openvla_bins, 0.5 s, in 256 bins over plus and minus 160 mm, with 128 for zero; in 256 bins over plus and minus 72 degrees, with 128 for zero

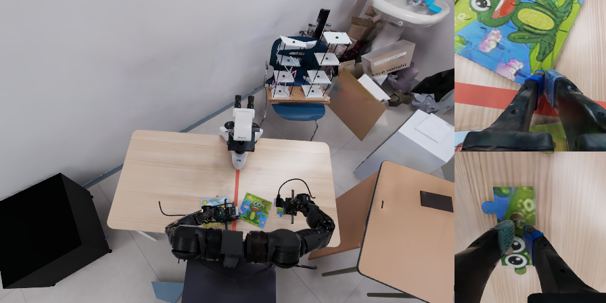R 302 301 1298, -21 39 89, 12 -90 42, 12. L 60 341 1291, 79 25 56, 5 88 -47, 0. Camera 1319, 1 -46 -89

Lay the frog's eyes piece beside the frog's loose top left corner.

137 135 135 129 127 127 15 128 128 128 128 128 128 0
